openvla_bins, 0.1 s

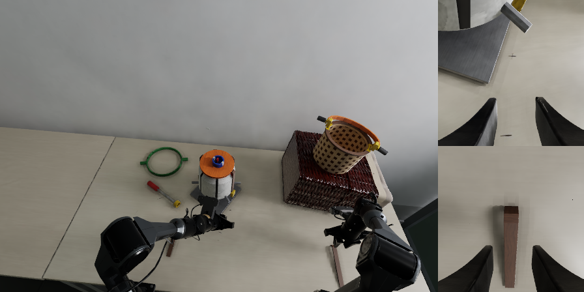R 459 368 880, -4 78 62, 100 6 -1, 32. L 5 286 927, 41 14 90, 91 6 -42, 33. Camera 962, 3 -66 -75

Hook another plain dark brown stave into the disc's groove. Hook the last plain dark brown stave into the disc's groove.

128 128 128 128 128 128 83 118 130 128 117 123 133 84
